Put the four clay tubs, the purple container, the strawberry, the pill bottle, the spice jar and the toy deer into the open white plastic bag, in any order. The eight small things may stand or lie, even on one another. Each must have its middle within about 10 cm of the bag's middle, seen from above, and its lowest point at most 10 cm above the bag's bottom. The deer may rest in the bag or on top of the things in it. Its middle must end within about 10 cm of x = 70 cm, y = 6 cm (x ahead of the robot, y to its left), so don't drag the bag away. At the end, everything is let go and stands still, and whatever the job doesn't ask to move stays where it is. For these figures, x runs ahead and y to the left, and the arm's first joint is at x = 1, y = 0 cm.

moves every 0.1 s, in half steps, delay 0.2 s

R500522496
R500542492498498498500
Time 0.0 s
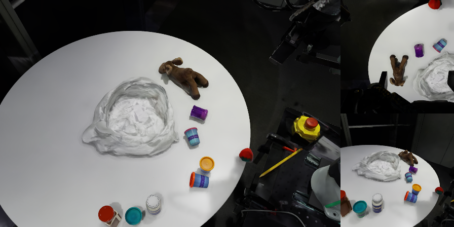C557 R565605363495596529442521421088e670552280

R499570488496498498500
R497586484494496498500
R495596482492496498500
R493598480492496498500
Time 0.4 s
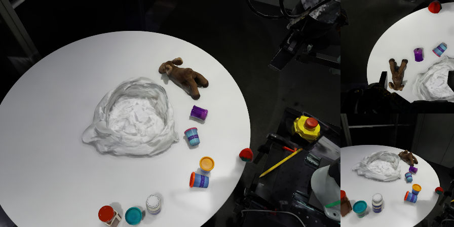C557 R566611362497596527443521421088e670552280

R491598480490496500493
R491598480490496500493
R491598480488496501491
R491598480486496499500
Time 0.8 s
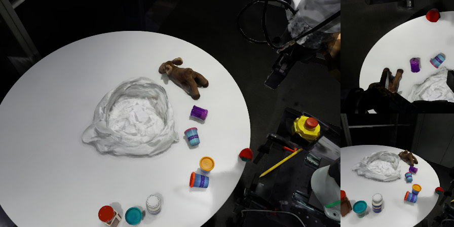C557 R566625360500597524446520419083e669550282

R491598480486496499494
R491598480486496499500
R491598478484496499500
R491598478484496499500
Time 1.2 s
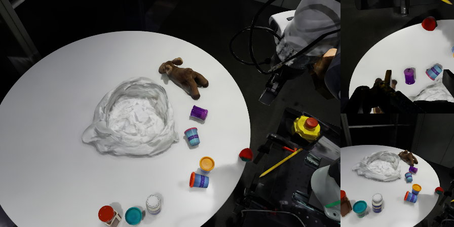C557 R567639358502598519448517416075e666547285

R491598478484494499500
R491598480484494499500
R491600480484494499500
R491600480484494499500
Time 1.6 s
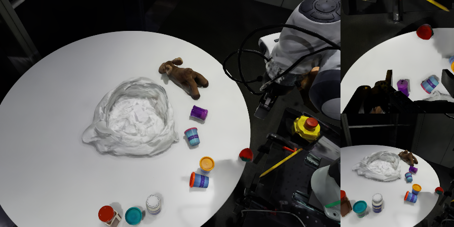C557 R567653355505599513450514415074e660542290

R491600480484494497500
R491600480484494497500
R491600480484494497500
R493602480484494497500
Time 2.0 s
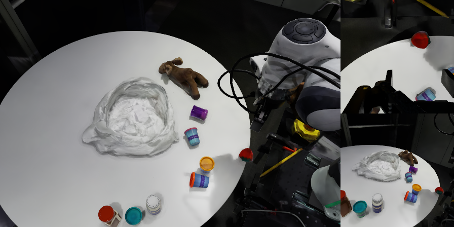C557 R567666352507600507452509413074e650537298

R493604482484494499500
R493600482486494499500
R493576488490496498500
R494568490490498498500
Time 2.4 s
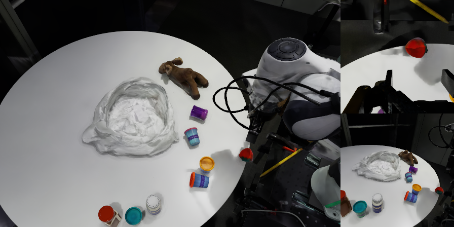C557 R567680349509600501455505411074e635533307

R492556494492498500500
R490550496494498500500
R490546498
R490540500496498502500
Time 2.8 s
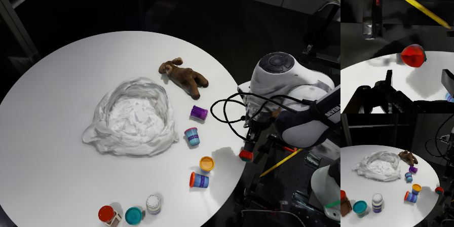C557 R567690347510599497457502410074e622532315

R488534501
R490528502
R490524502
R490522502498500502500
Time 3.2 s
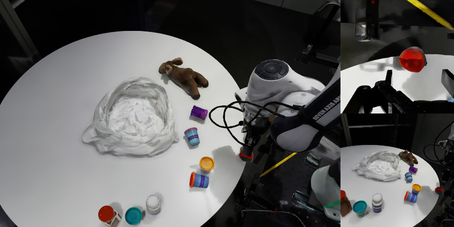C557 R567696346511599495457500409074e614533320

R490522502
R490518504
R492512506
R492506506
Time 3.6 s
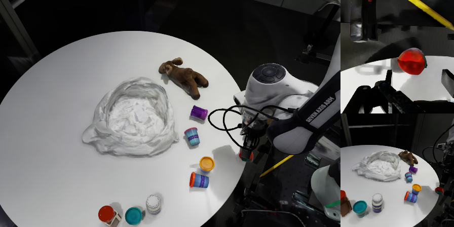C557 R567699345511599494457500409074e610534322

R492502506
R492500506
R492500506
R494500504
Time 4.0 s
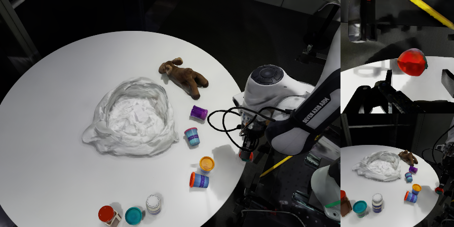C557 R567700345512599494458500409074e608535323

R496502504
hold
hold
hold
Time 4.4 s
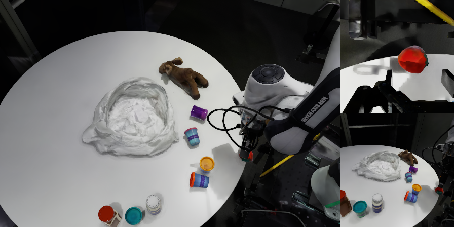C557 R566700346510599494458499409074e608535323

hold
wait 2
R496514498
R492530498
R494550498
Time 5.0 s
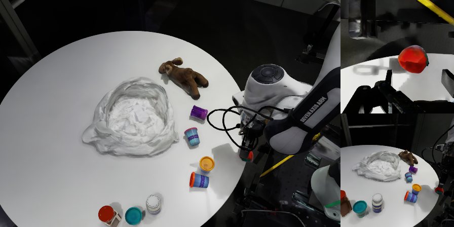C557 R566700346510599494458499409074e607535323

R498564496
R504568494
R506564492
R506552490
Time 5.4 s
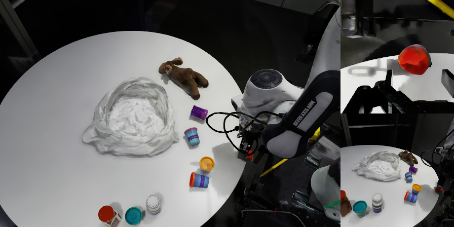C557 R566705346509599495457499410074e601538326

R506540490
R504526492
R504514492
R500506494498500500491
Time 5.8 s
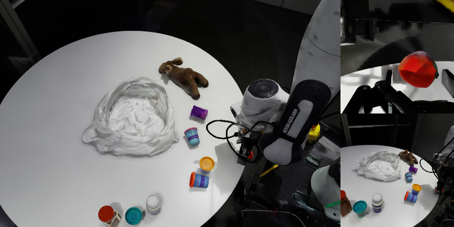C557 R567713345510599495457500409074e591543331

R500502494498500500491
R498500496498500500487
R498500496498500500494
R498500496498500500460
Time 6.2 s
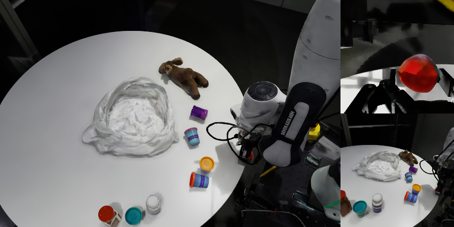C557 R568714345511599495458500409064e589544332

R500500496498500500460
R500498496498500500460
R502500496498500500460
R500488498500500500460
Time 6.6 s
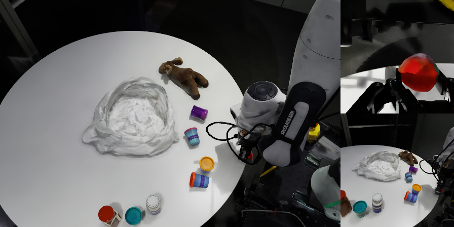C557 R567714345510599494458499409050e589544332

R500478498500500500460
R496450500
R494424500
R494410502
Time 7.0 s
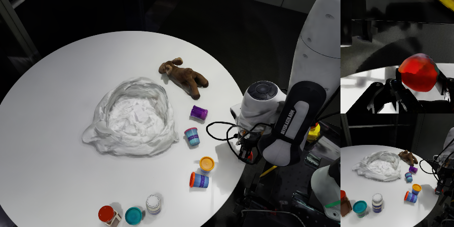C557 R567714345510599494458499409050e591543332

R494404502
R502424498
R510448494
R516468491
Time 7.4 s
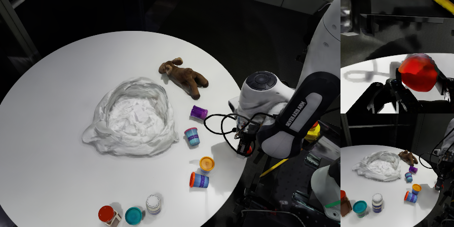C557 R564705346510599494457499410050e599539328

R518482489
R516486491
R512488493
R508486496
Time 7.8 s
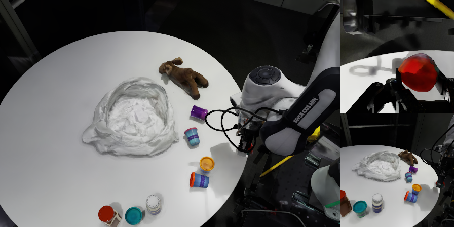C557 R565702346509599494457498410050e605536324

R504488496
R502492498
R502496498
hold
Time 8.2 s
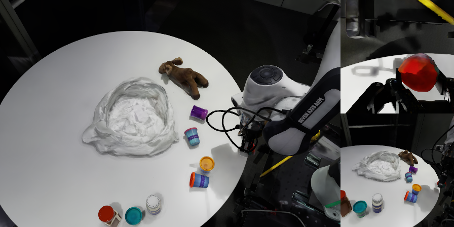C557 R566700346510599494458499409050e607535323

hold
hold
R498504502
R498504502
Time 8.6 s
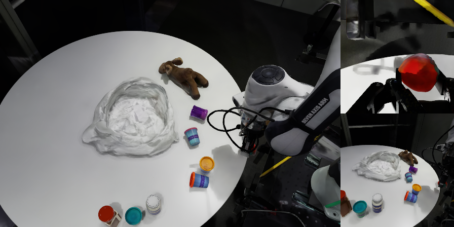C557 R566700345510599494458499409050e608535323

R498504502
R498504502
R498504502
R498504502
R482490507
R464476510500498500490
R439472517500494500490
R417472520500490500490
R405478520500486500490
R399486520500484500490
R399498520498482498490
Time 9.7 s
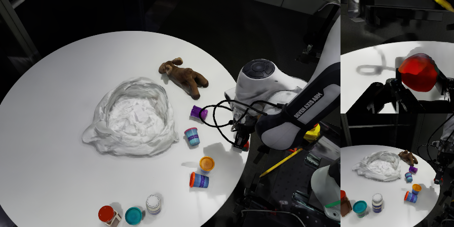C557 R558696348510599495459499409050e607535323

R399508522498480498490
R397514523498478498490
R395518523498476498490
R395518523498476498490
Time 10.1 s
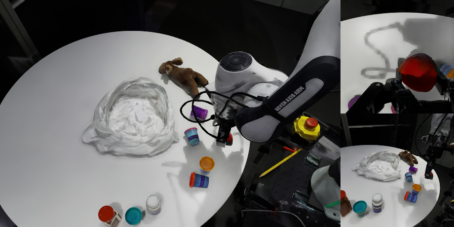C557 R544694352509600496466500406050e603536324

R393518521498476498490
R393518521498476498490
R393518521498476498490
R393518521498474496490
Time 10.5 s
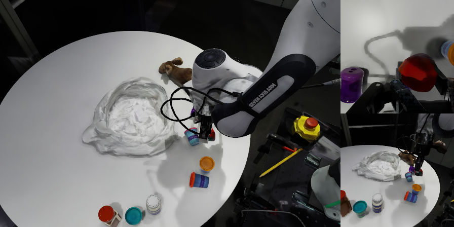C557 R530694356509600498475500403050e594540327

R393518519498474496490
R391518519498474498490
R391518519498474498490
R391518519496474498490
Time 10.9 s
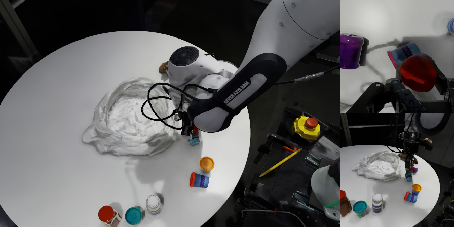C557 R516695360510599499485501401050e586545330

R391518519496474498490
R389518517496474498490
R389520517498476498490
R389520517498476498490
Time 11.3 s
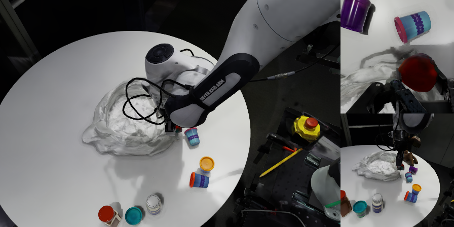C557 R502696363511599500496501400050e578551333

R387520515498476498490
R387520515496476498490
R385522515496476498490
R385524517496476498490
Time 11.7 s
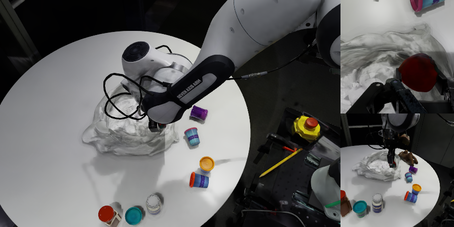C557 R488696367511599502505502400050e571559335

R385528517496478498490
R412526508496482500490
R412530508496484500490
R408532508496482500490
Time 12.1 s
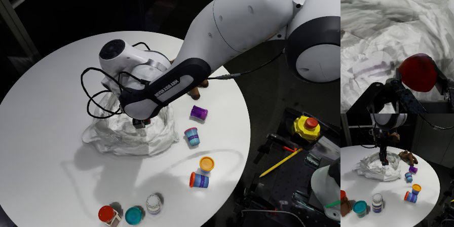C557 R474698371512599503515502401050e564569337

R424524503496486500490
R420532504496486500490
R422538503496488500490
R428538503496488500490
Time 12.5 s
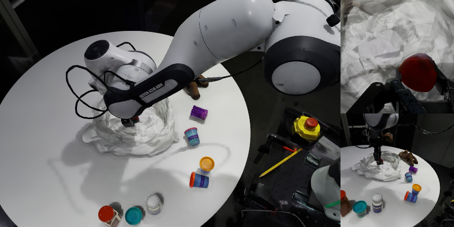C557 R464700374512599504520502402050e558578339

R436544501496490500490
R446548498494492500490
R456546496494494500490
R464540494494494502490
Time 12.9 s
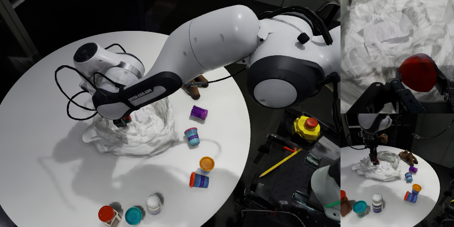C557 R457704376512599505523502403050e554589339

R471534489494494502490
R479530487494494502490
R487526485496494500490
R489524482496496500490
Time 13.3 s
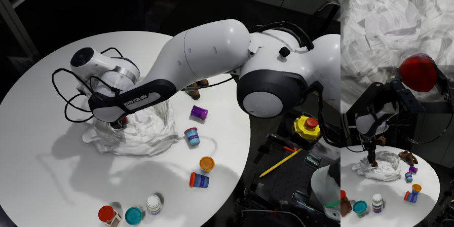C557 R454709377512599505524502403050e552597340

R493518482496496500490
R497514482496496502490
R497510484496496502490
R497508484496496502490
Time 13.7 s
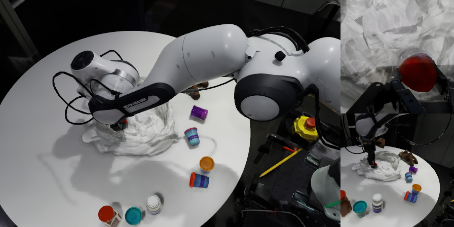C557 R453711377512599505524502403050e551599340

R497510484496496502490
R497510484496496502490
R497510484496496502514
R497512484496496502511
R495510486496496502511
R496508490496496502505
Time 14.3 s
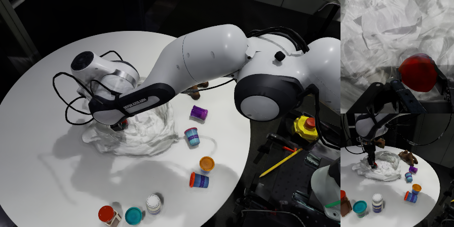C557 R453712376513599505524501403053e551599340

R496506494
R496504498
hold
hold
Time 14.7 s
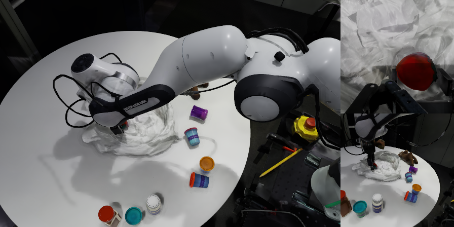C557 R453713375512599504526500403061e551599340

hold
hold
hold
hold
hold
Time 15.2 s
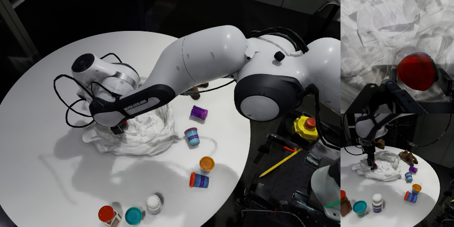C557 R453713375512599504526500404061e551600340

hold
hold
hold
hold
hold
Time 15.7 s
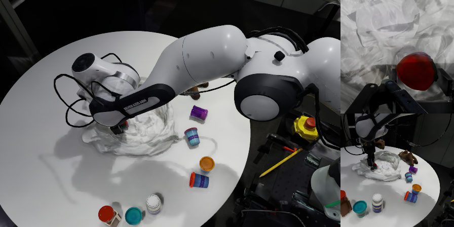C557 R453713375512599503526500403061e551599340

R500476500
R500454500
R506428500
R516406497
R544400490500512498500
R569402483500522496500
R597418478502536496500
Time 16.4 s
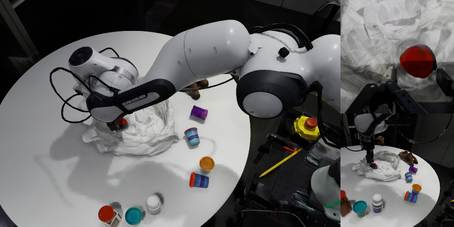C557 R451706375509600504526501403061e552595340

R611432475504546498500
R619452475504554500500
R625464474506558502500
R623474477506560502500
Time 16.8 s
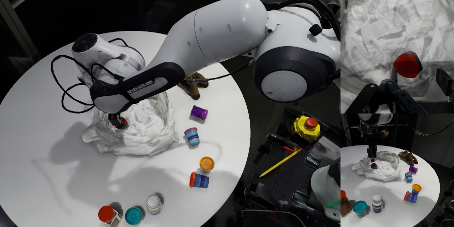C557 R457696374509600502511501401061e557581339

R621478477506560502500
R615480475506560502500
R609482475506560504500
R605484473506560504507
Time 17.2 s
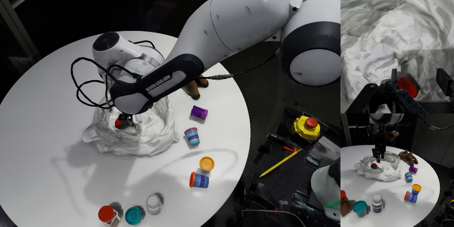C557 R470694372507600501483502402061e564568337

R601486474506560504507
R599488474504560504508
R597488476504558504500
R597488476504558504500
